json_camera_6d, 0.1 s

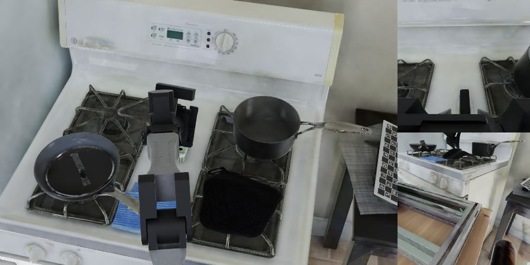R -49 8 1462, 23 -19 96, 96 19 -19, 50. Camera 1141, 0 -69 -73
{"arm": {"position": [-0.049, 0.008, 1.462], "rotation": [0.145, -0.963, -0.227, 0.963, 0.189, -0.190], "gripper": 0.050}}

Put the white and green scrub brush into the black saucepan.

{"arm": {"position": [-0.046, 0.015, 1.477], "rotation": [0.132, -0.970, -0.207, 0.970, 0.169, -0.174], "gripper": 0.050}}
